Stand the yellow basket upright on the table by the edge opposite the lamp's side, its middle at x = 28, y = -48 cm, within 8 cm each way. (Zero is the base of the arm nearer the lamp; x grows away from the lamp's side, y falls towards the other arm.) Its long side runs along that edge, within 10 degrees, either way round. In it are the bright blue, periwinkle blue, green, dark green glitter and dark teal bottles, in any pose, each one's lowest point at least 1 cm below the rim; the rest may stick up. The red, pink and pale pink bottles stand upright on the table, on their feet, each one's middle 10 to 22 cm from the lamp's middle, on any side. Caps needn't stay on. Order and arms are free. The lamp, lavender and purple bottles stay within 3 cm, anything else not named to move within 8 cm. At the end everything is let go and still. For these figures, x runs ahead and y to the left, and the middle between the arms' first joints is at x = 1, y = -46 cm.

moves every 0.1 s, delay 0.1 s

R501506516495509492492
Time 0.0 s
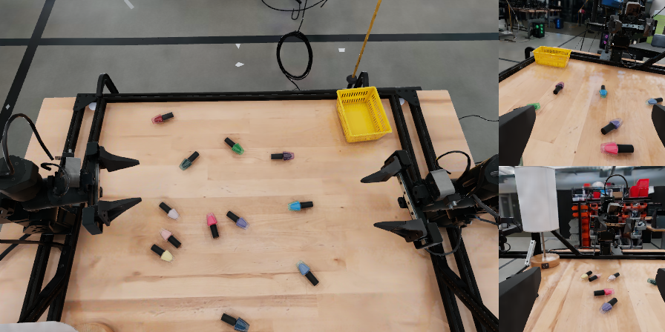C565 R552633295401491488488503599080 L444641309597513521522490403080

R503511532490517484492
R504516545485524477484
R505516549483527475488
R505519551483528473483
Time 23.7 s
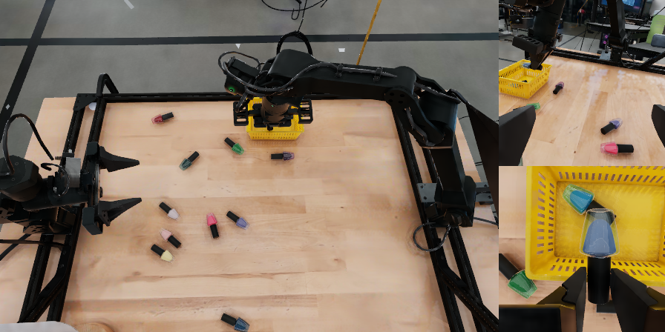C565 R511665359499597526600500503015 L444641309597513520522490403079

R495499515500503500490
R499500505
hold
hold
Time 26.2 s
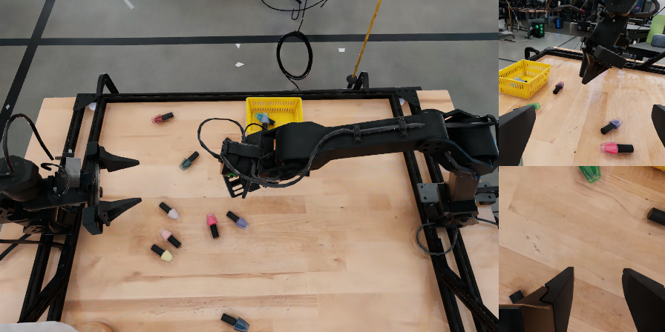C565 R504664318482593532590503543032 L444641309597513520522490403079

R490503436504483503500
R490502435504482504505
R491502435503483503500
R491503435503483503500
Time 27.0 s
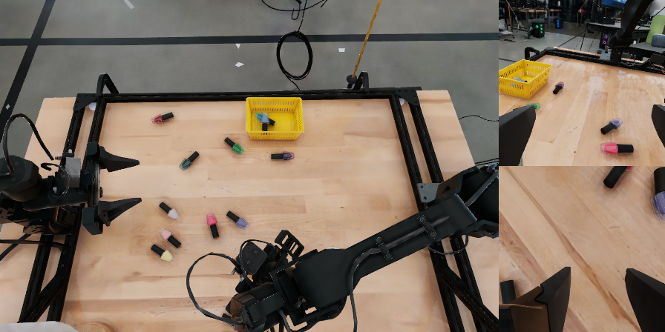C565 R497667266458587525559506581037 L444641309597513520522490403079

R488506439503484504500
R488508457502488503500
R489510472501492502500
R494507489500497501500
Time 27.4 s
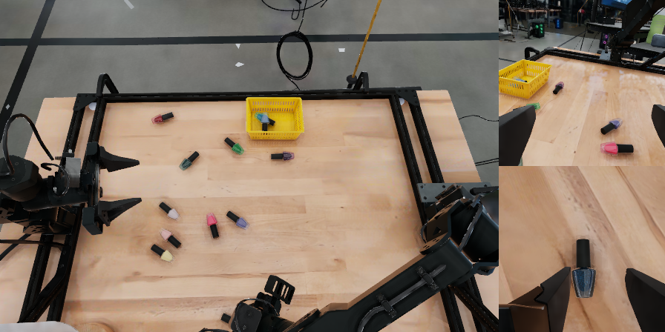C565 R493670245449584518541505591037 L444641309597513520522490403079

R498502497
hold
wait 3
R492511503501500498500
R484523505502500497500
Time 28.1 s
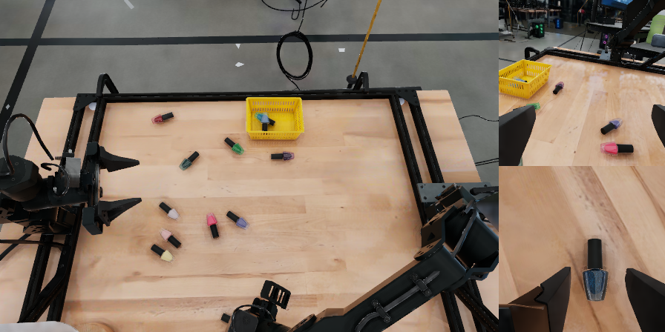C565 R492671243449584517540506592037 L444641309597513520522490403079

R483527507502500496500
R487523506502500496500
R491515503
R494511502501500498500
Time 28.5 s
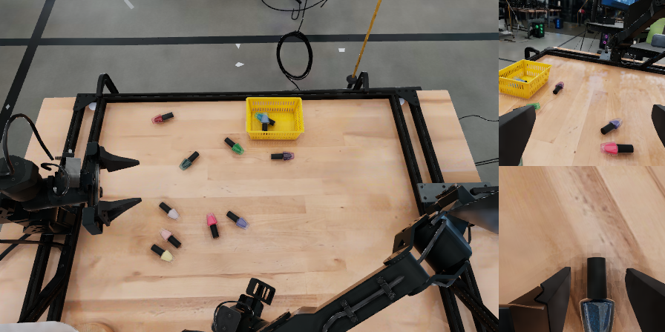C565 R486680246453586519541502591037 L444641309597513520522490403079

R496509502501500498463
R498505500500499499463
R499502501500500500476
R500502501500500500486
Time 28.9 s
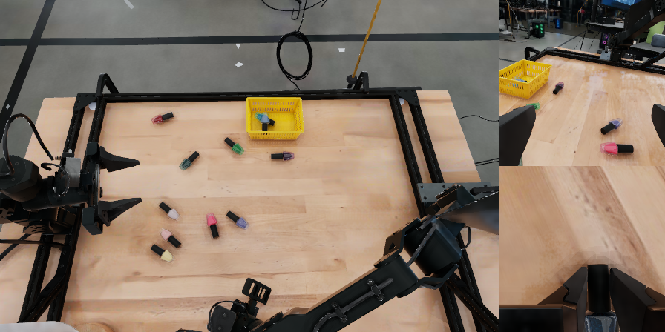C565 R485683246454587520540501591014 L444641309597513520522490403079

R500501500500500500486
R501502502501500499486
R502487504500500501490
R503471504498501504490
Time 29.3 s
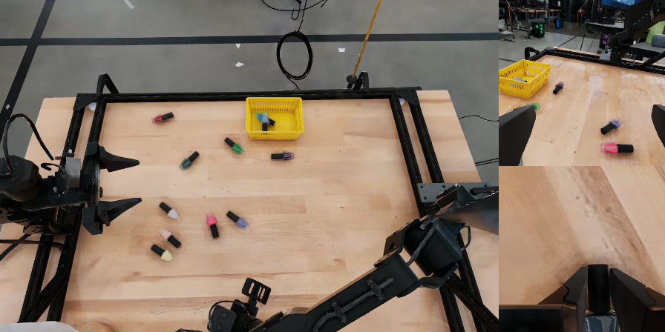C565 R485682246454586520540501592014 L444641309597513520522490403079

R507462523498507505490
R513464541497513503490
R517476556498517501490
R519485561499518499490
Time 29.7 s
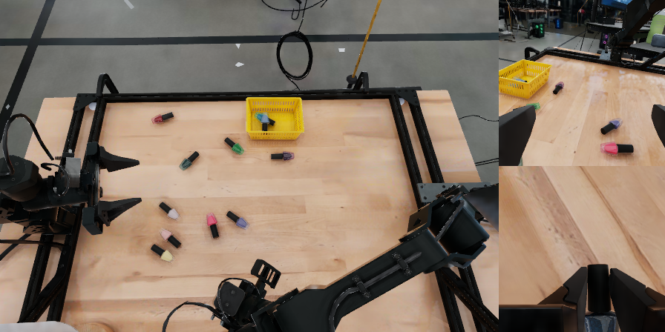C565 R488669257452585522550506586014 L444641309597513520522490403079

R520494562500518498490
R521498564500519497490
R521500562499519497490
R520500563500520497490
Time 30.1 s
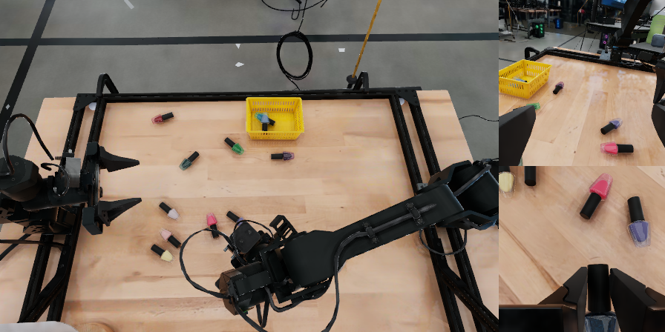C565 R495666282461586533571505570014 L444641309597513520522490403079

R520501563500520497490
R521502562500519497490
R521502562500519498490
R520501561500519499490
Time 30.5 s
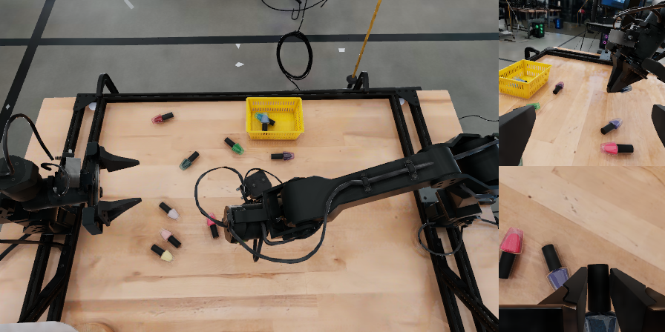C565 R502665307475587542588502548014 L444641309597513520522490403079

R521501562500519499490
R521500561500519499490
R521500562501519499490
R521499562501519500490
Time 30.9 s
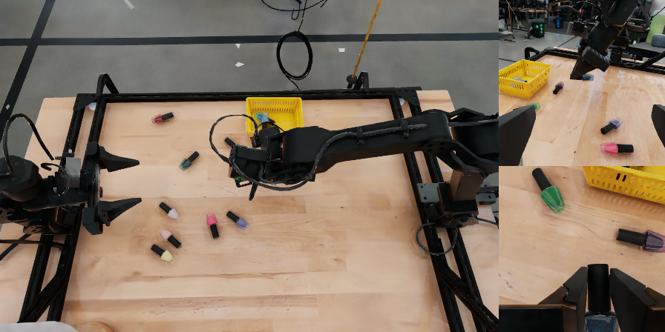C565 R510665332488587548597500523014 L444641309597513520522490403079

R520500562500519500490
R521500562500519500490
R520499560500519500490
R520500557500518500490
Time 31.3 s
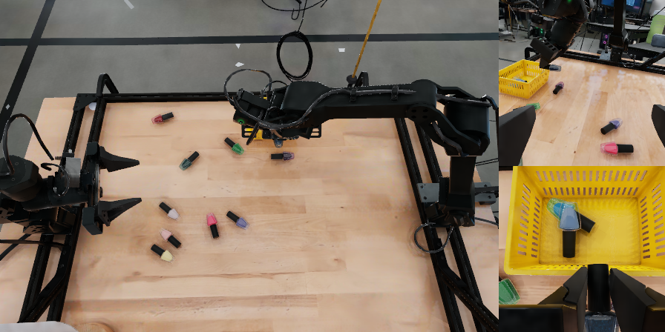C565 R517665357501587549600500497014 L444641309597513520522490403079

R515499543500513500490
R511500532501510500490
R505500515500505499490
R502500506
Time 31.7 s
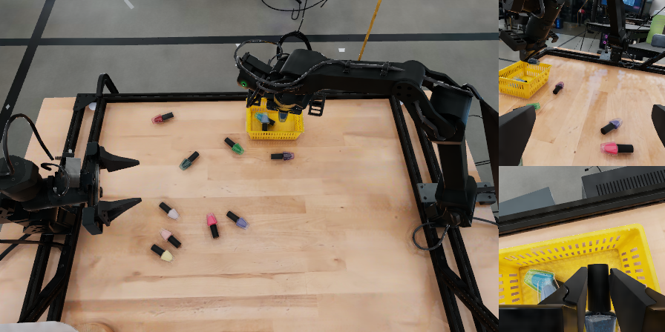C565 R522665373510587549598501479014 L444641309597513520522490403079

hold
hold
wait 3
R500517500
R500531500
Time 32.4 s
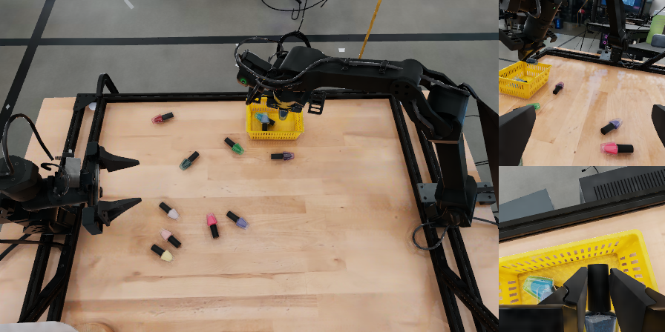C565 R522666374511587549598500478014 L444641309597513520522490403079

R500533501
R500524501
R499513499500499500515
R501507500500500500515
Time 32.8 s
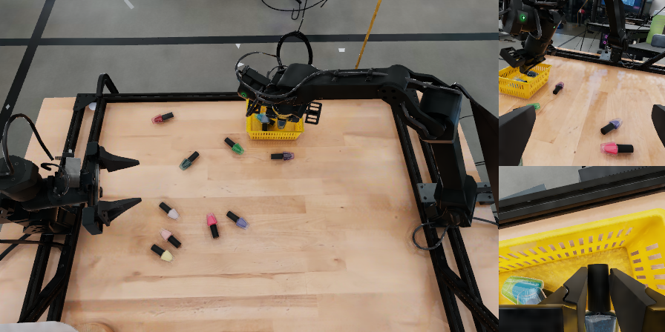C565 R522676374511587549598500478015 L444641309597513520522490403079

R500502500500500500513 L506508510497496510489
L511515520494493520489
R500486499 L514518526491490525482
R502471499 L515520528490488526487
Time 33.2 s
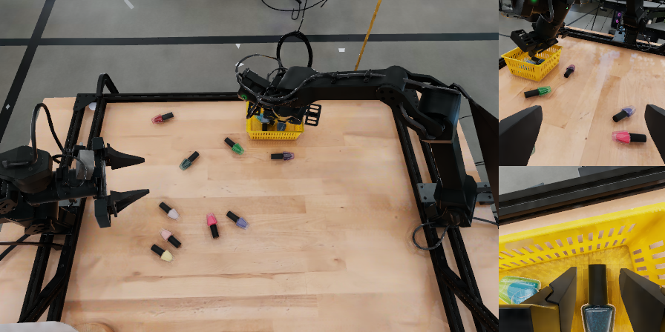C565 R522677374511587549598500478028 L446645314592531525530489405067

R508461485502497502500 L515523530488487529480
R514458472504495504500 L516523531487486530486
R519473457506493507500 L516525532486484530484
R523488450506492508500 L515527531485483531491
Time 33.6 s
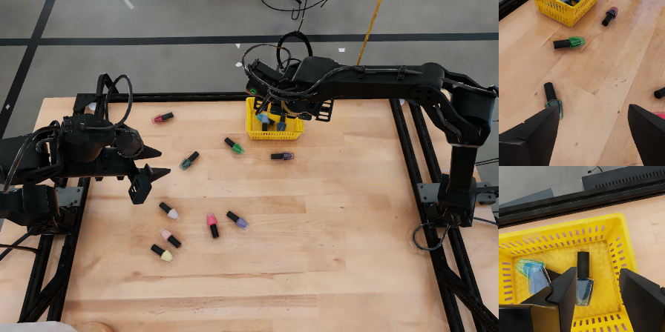C565 R526662366505585552598505483028 L452655326565570530551489415044

R524496446506491509500 L515525533485482530495
R524496446506491510500 L514526533484482529500
R521497455505492508500 L512524524488487521500
R517498464503494507500 L508521517493492513500
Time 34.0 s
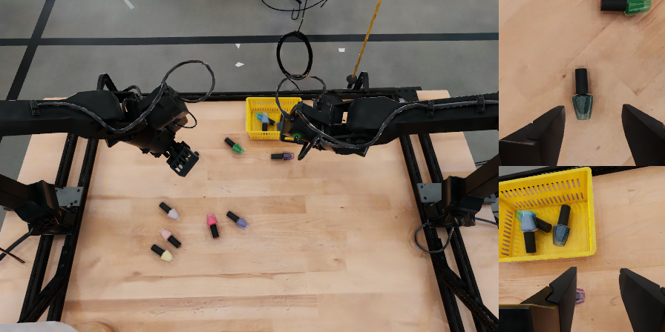C565 R536659345487580558598518497028 L457665338525594523573497432037

R510498482501497504500 L505513508497497505500
R503499494 L502503503
hold
hold
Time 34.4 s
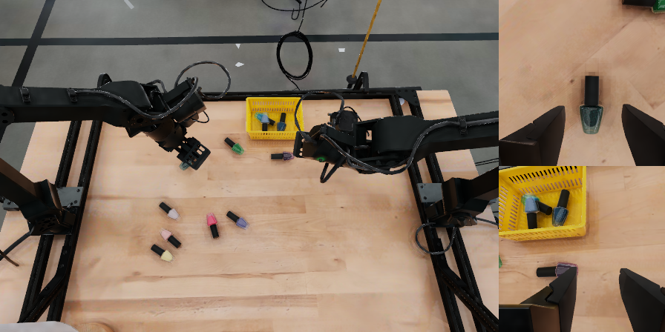C565 R539658339481578559597524500028 L459669341517597519576500435037

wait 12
L503515502500501501500
L505531505500502501500
L505533505
L504527505500502501500
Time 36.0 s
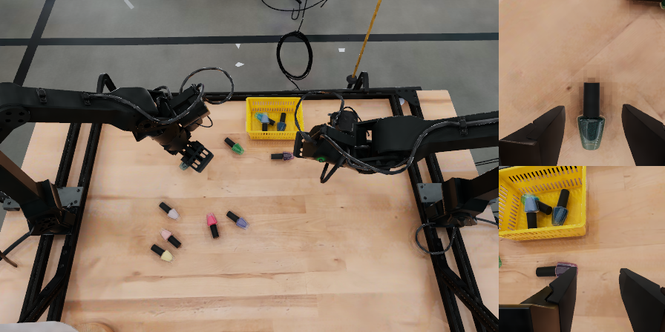C565 R539658338481578559597523501028 L460676343516597519576500435037

L503519503
L503514502
L501508501500500500462
L500506501500500500462
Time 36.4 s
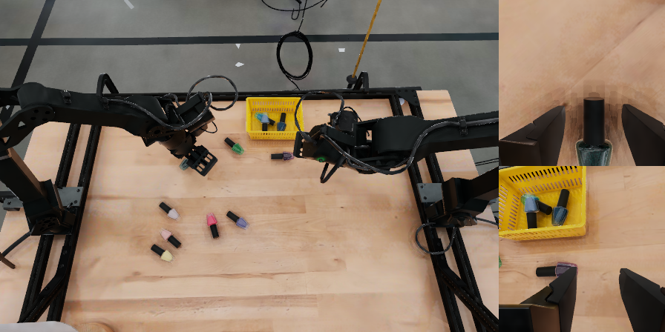C565 R539658338481578559597523501028 L461683344516597519575501434030

L500503500499500500476
L498502500500500500486
L499501499500500500486
L498502500500500501486
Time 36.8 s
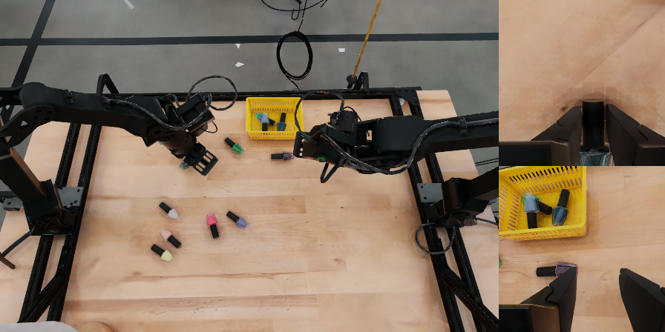C565 R539658338481578559597524501028 L462684344517597519575500434014

L500486499
L502469500
L516456507501498497490
L529454514503495494490
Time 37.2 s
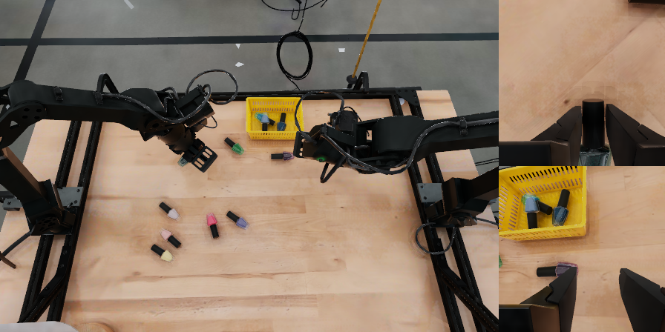C565 R539658338481578559597524501028 L463676344517597519575500434014

L547465522504493490490
L554482525504492490490
L559491527504491489490
L560493527504491489490
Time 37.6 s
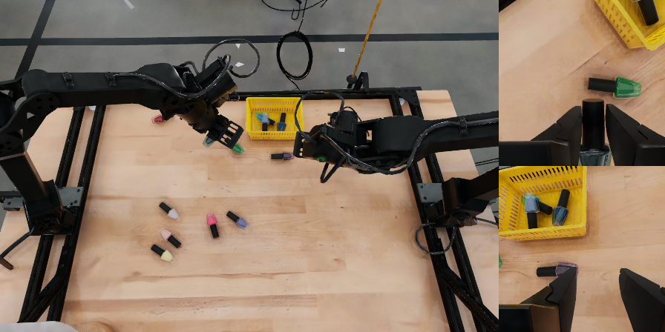C565 R539658338481578559597524501028 L481665354526593526581494441014

L559494528504492489490
L560494527504492488490
L557494526503492488490
L555494526503492488490
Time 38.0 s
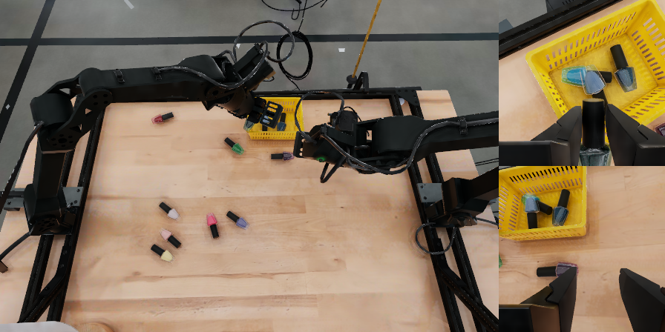C565 R539658338481578559597524501028 L505663365537586535585484450014

L543494520502494490490
L531497514501496493490
L515498507501498497490
L504500502
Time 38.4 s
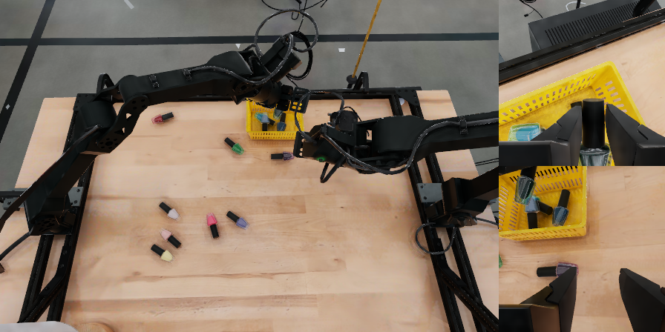C565 R539658338480578559597524501028 L520662373544581540586475456014

hold
hold
hold
hold
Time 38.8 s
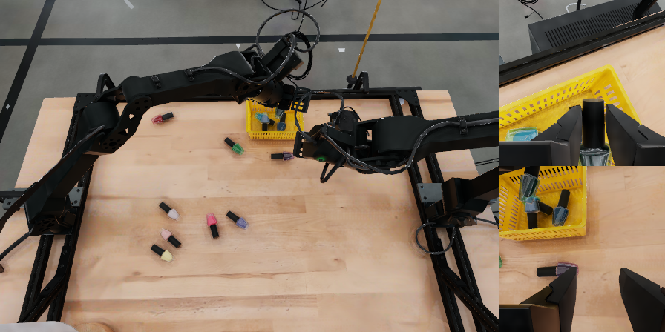C565 R539658338481578559597524501028 L521662373543580541586475456014

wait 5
L500514500
L501529499
L500531501
L501524500
L501510501500500500515
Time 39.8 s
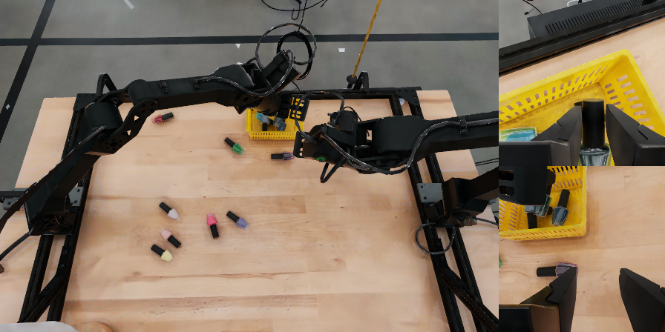C565 R539658338481578559597524501028 L521672373543580541587476456014

L501505500500500500515
L500502500500500500513
L500502500
L498485499498498500500
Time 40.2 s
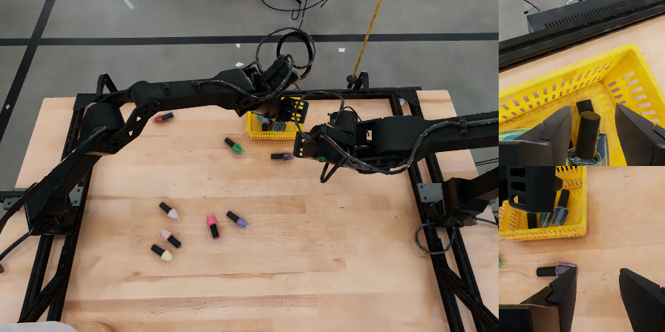C565 R539658338481578559597524501028 L521674373543580541587476456028

L495469497497496500500
L479471491490484502500
L466480483482472504500
L459493481479465505505
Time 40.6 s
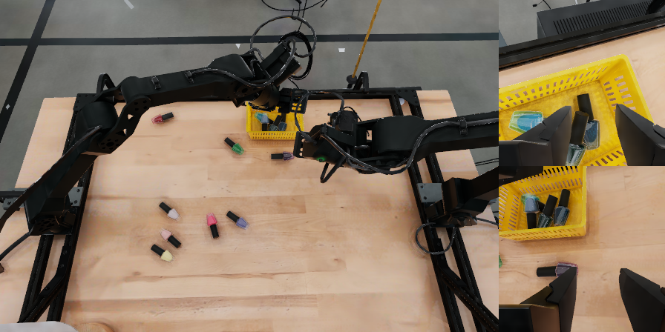C565 R539658338481578559597524501028 L516664371536585539592473472028

L459501480479465505505
L460507480479466505506
L460506480478466505500
L459507480478466505500
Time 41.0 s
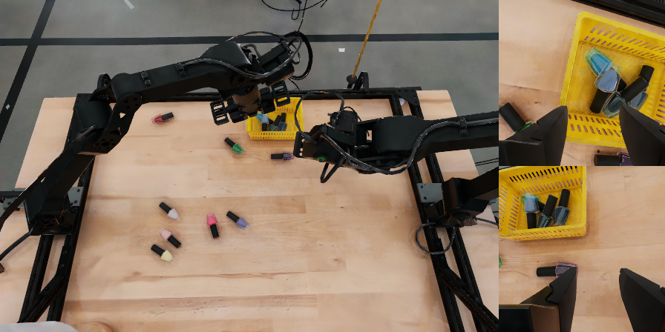C565 R539658338481578559597524501028 L500664362513596525595481526034

L460508479478466505500
L470512484483473504500
L479516488488481503500
L490510495495492502500
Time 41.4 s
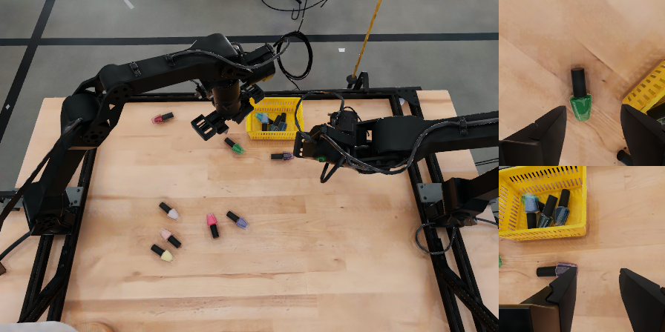C565 R539658338481578559597524501028 L486668354501600502575498566035

L497503498
hold
hold
hold
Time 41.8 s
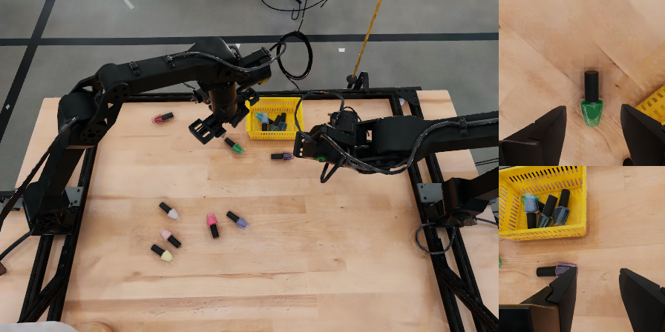C565 R539658338481578559597524501028 L484669353500600499572501569035

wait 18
L501515501500498500500
L501530502500496500500
L500533501500497500500
L500528501
L500519500
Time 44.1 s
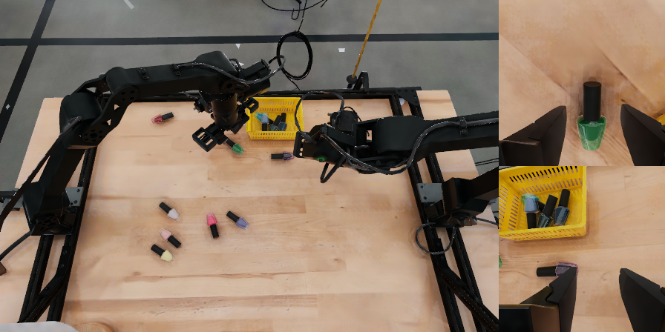C565 R539658338481578559597524501028 L485679353501600499570500571035

L500514500
L499508501500499500464
L499507500499499501464
L500503500500500501477
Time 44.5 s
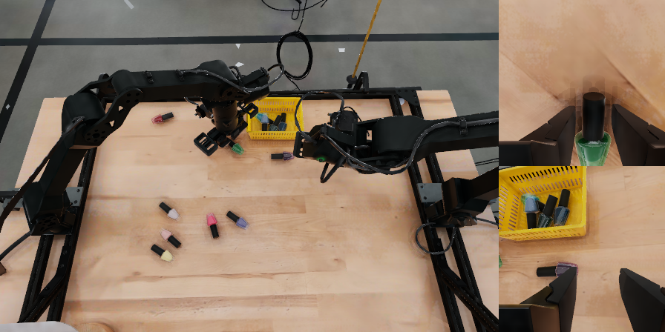C565 R539658338481578559597524501028 L485684353501600499570500572018

L500501500500500500486
L499501500500500500486
L498502500500500501486
L500487499
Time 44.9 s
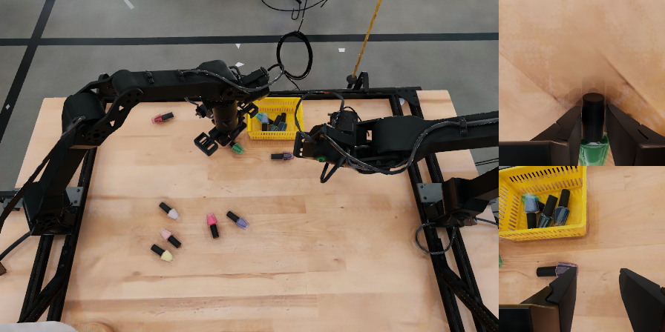C565 R539658338481578559597524501028 L485684353501600499570500572014

L499472499
L507457506504505496490
L516448512508511492490
L531462522514519486490
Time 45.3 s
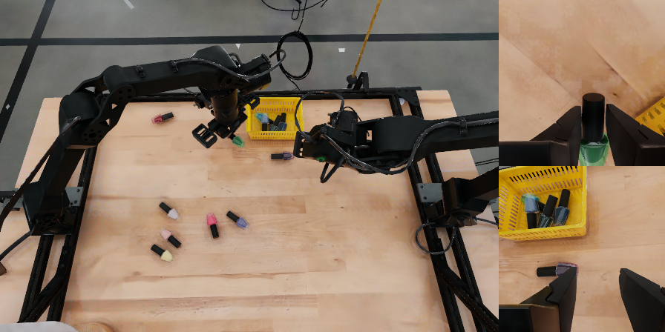C565 R539658338481578559597524501028 L487672355504600502572496569014

L541479529518525482490
L545491531520528481490
L544493530519527482490
L534493524515521485490
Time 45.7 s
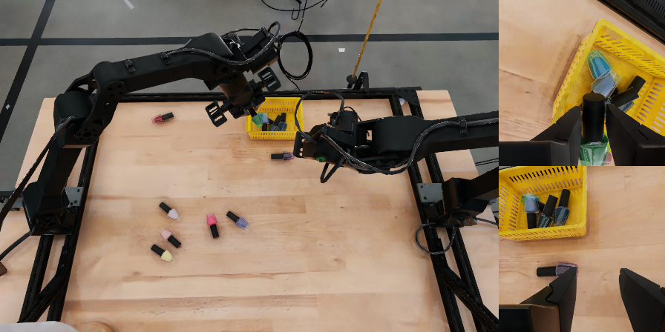C565 R539658338481578559597524501028 L502663367531593520586464536014

L526495517511516489490
L512498508506508495490
L504499502502502498490
hold
